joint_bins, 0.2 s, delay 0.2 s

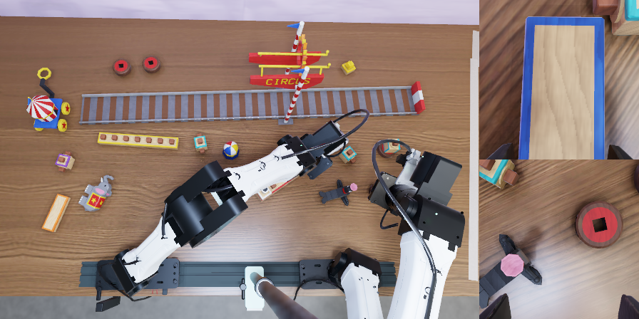R joints -25 52 46 -59 0 1, 190 -334 168, 39 -16 -91, -42 -91 -1, 48. L joints -58 134 98 -26 0 -2, 305 -208 38, 27 -39 -88, -82 -58 0, 48. Camera 40 21 912, 28 -2 -96, 0 -100 2

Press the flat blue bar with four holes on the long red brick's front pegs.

128 128 128 128 128 128 125 128 128 128 127 128 128 129
